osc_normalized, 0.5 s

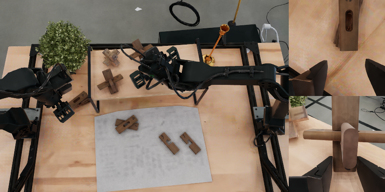R 208 7 179, 68 44 -58, 57 -82 5, 28. L 83 322 78, 7 -8 -99, -77 -64 0, 45. Camera -201 26 926, 35 -2 -94, -2 -100 1

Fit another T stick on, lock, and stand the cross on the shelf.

[-0.002, 0.016, -0.027, -0.012, -0.017, 0.016, 1.00, -0.002, -0.001, 0.001, -0.006, 0.006, -0.006, -0.16]
